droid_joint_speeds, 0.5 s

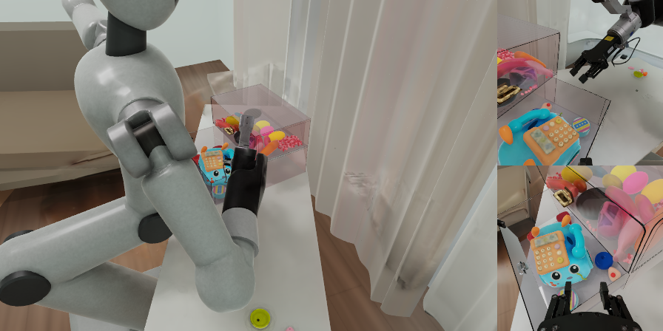R joints 18 29 -58 -111 39 43 1, 300 111 163, 25 75 -61, 88 -44 -18, 40. L joints -67 97 139 -101 -53 -42 -29, 179 289 153, 42 -78 -46, -83 -54 16, 0. Camera -72 -763 902, 34 71 -62, 91 -42 1

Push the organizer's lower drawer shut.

[-0.05, 0.19, 0.07, -0.13, 0.05, -0.03, 0.06, 0.44, 0.79, -0.43, -0.02, -0.01, 0.40, -0.70, 1.42, 1.00]
